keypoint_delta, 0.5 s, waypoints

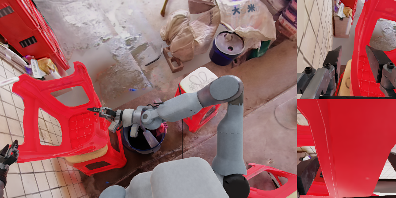R -275 812 251, -99 3 14, -3 -100 -4, 92. L -544 717 88, -32 59 74, 87 -12 47, 35. Camera 1637, 0 93 36, 100 0 0

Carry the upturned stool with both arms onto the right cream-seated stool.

R500498499498443498502558505 L502498502469504484530496517
